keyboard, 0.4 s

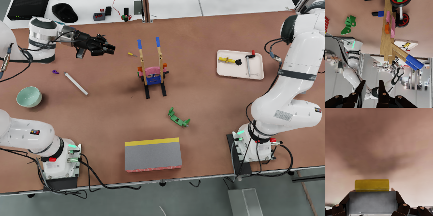R 833 989 628, -11 69 -71, 99 0 -16, 71. L -259 720 654, 93 34 -11, 8 10 99, 25. Camera 1050, -1 91 42, 100 1 0

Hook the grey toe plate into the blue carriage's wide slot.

R> a15 r7 w1 i2 j2 x40
